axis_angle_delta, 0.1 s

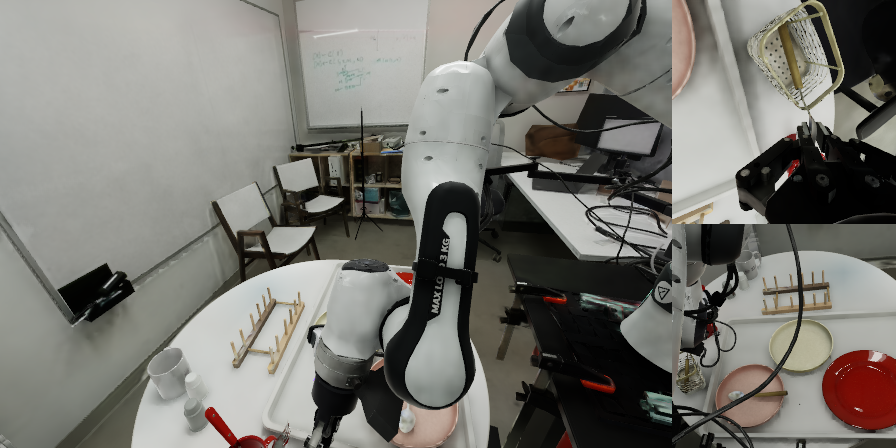R 559 265 125, 17 38 -91, 7 91 40, 15. Camera 424 460 670, 30 -84 -44, -95 -30 -7

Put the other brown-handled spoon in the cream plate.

position: 0.1 0.0 0.1; rotation: 0.77 -0.08 -0.63 0.8; gripper: 0.0
